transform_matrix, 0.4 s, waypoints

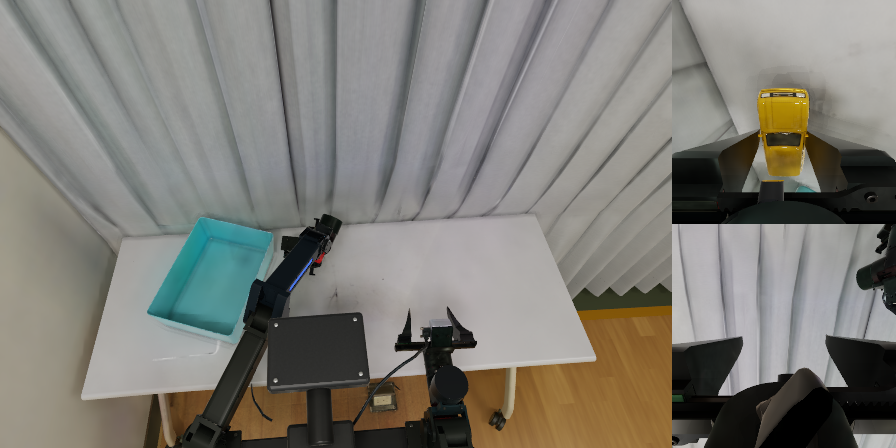R 246 -249 272, 100 -3 -6, 2 100 -5, 84. L 573 25 27, 47 19 -86, -88 16 -44, 43. Camera -81 -19 1134, 56 -3 -83, -5 -100 0
right matrix: -0.058 0.023 0.998 0.246 -0.053 0.998 -0.026 -0.249 -0.997 -0.054 -0.056 0.272; gripper: 0.084
left matrix: -0.050 -0.884 0.466 0.573 -0.969 0.155 0.191 0.025 -0.241 -0.442 -0.864 0.027; gripper: 0.043

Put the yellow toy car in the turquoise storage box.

left matrix: 0.033 -0.871 0.490 0.576 -0.972 0.086 0.218 0.027 -0.232 -0.483 -0.844 0.020; gripper: 0.025
